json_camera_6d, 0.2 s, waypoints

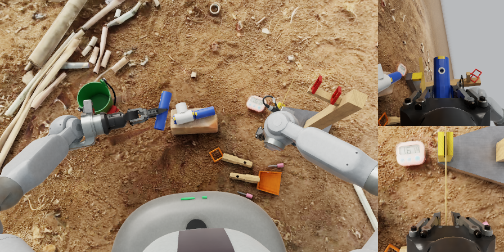R 276 53 1188, 7 15 99, 89 43 -13, 21. L -81 -47 1019, 96 -21 18, 15 -12 -98, 32. Camera 1255, 0 -26 -97
{"right": {"position": [0.276, 0.053, 1.188], "rotation": [0.447, -0.888, 0.104, 0.892, 0.434, -0.128], "gripper": 0.021}, "left": {"position": [-0.081, -0.047, 1.019], "rotation": [-0.227, -0.970, 0.087, 0.152, -0.124, -0.981], "gripper": 0.032}}

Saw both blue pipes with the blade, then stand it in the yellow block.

{"right": {"position": [0.276, 0.041, 1.159], "rotation": [0.448, -0.890, 0.091, 0.892, 0.437, -0.119], "gripper": 0.025}, "left": {"position": [-0.075, -0.041, 1.020], "rotation": [-0.207, -0.978, 0.035, 0.200, -0.077, -0.977], "gripper": 0.000}}
